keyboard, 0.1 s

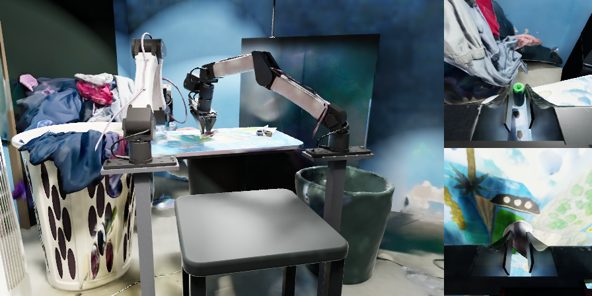R -72 266 1348, -16 95 27, 87 0 50, 22. L -240 207 1430, -3 -3 100, 100 0 3, 20. Camera 286, 0 24 97, 100 0 0

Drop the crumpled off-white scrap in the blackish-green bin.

R> r12 i1 j1 x5 L> x20
